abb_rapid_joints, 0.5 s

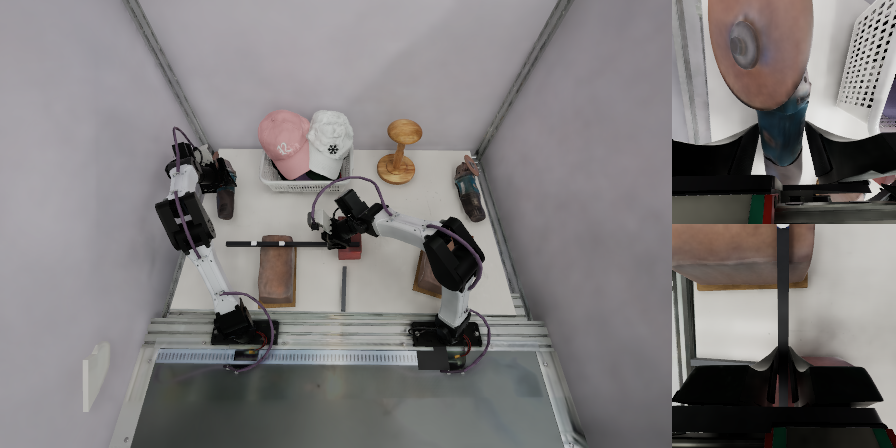R joints 44 107 73 -23 -32 -38, 268 52 77, -3 71 -71, 100 4 0, 14. L joints 22 133 112 -40 24 3, 519 452 69, 59 -20 -78, 13 -93 33, 67. Camera -178 15 964, 51 2 -86, 1 -100 -1
T_ROB_R: MoveAbsJ [43.5,107.3,73.5,-22.5,-31.9,-38.3], vmax, fine, tool0;
T_ROB_R: g_MoveTo 13.9;
T_ROB_L: MoveAbsJ [22.5,132.6,112.2,-39.5,23.9,2.5], vmax, fine, tool0;
T_ROB_L: g_MoveTo 67.4;

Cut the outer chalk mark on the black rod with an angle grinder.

T_ROB_R: g_MoveTo 0.0;
T_ROB_L: MoveAbsJ [24.3,126.5,125.8,-63.6,32.1,3.1], vmax, fine, tool0;
T_ROB_L: g_MoveTo 26.4;
